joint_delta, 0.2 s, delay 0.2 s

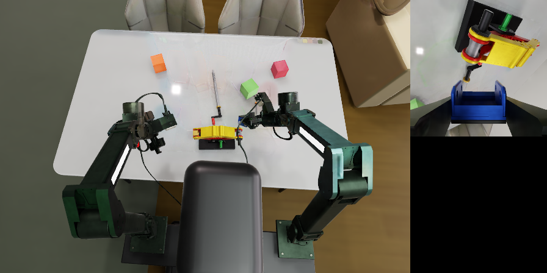R joints 7 111 68 -18 -38 -2, 413 -100 140, 28 66 -69, -39 74 55, 55. L joints 5 91 56 -33 11 69, 351 248 153, 37 -19 -91, 87 42 27, 60. Camera 46 49 949, 34 2 -94, 3 -100 -1

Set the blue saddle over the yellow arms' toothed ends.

R548521427720346312459 L500500500500500500501
